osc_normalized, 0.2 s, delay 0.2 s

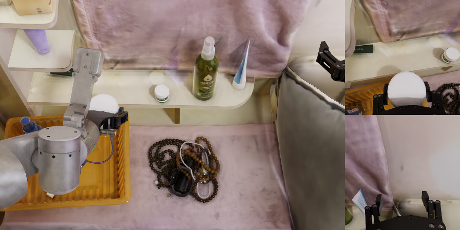R 570 -228 329, 96 12 -26, 13 -99 0, 71. L 546 202 148, 72 -8 -69, -11 -99 0, 62. Camera 120 56 894, 49 1 -87, 2 -100 0

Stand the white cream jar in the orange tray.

[0.000, 0.000, 0.000, 0.000, 0.000, 0.000, -1.00, -0.022, 0.039, -0.179, 0.002, 0.005, -0.209, 0.40]
